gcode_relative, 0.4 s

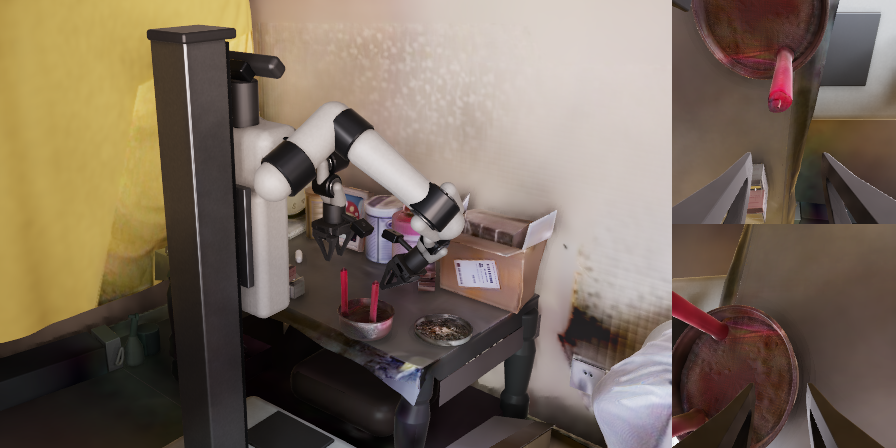R 356 -105 106, -28 63 -72, 96 11 -27, 32. L 259 -10 196, 0 1 -100, -100 0 1, 44. Camera -1063 -1122 905, 72 60 -34, 64 -77 0

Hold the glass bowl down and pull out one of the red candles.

T1 G91 G1 X0.2 Y3.7 Z-9.2 A1.7 B1.3 C0.2 S32.2
T2 G91 G1 X-1.6 Y-12.4 Z-1.3 A0.0 B-0.1 C-0.2 S44.9
